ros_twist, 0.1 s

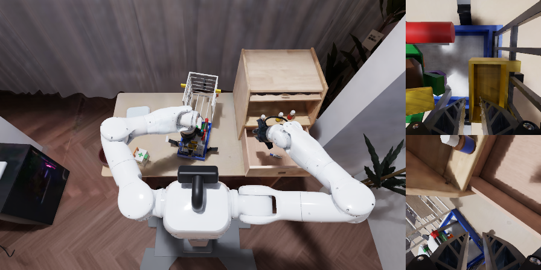R 378 -270 274, 49 29 -82, -71 -41 -57, 15. L 404 61 139, 3 0 -100, -98 17 -3, 13. Camera -173 -10 1274, 48 -1 -88, 1 -100 1

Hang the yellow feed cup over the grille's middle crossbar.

right_twist: {linear: {x: 0.000, y: 0.000, z: 0.000}, angular: {x: 0.00, y: 0.00, z: 0.00}}
right_gripper: {position: 0.015}
left_twist: {linear: {x: 0.000, y: 0.000, z: 0.000}, angular: {x: 0.00, y: 0.00, z: 0.00}}
left_gripper: {position: 0.014}
